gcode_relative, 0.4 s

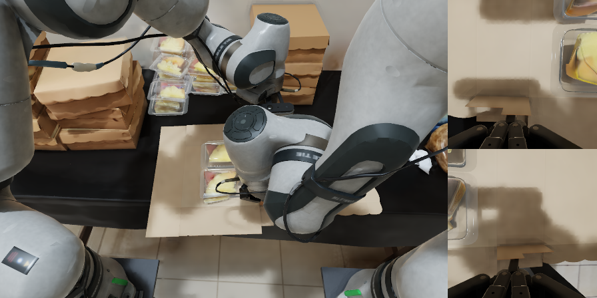R 221 -85 63, 11 -21 -97, 7 -97 22, 0. L 462 -71 51, -7 0 -100, -10 100 1, 0. Camera -101 -5 724, 59 5 -81, 5 -100 -3

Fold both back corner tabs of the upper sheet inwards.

T1 G91 G1 X0.2 Y-0.1 Z-0.1 A0.0 B0.0 C0.0 S0.4
T2 G91 G1 X-0.3 Y-0.2 Z0.8 A-0.1 B0.1 C-0.1 S0.0
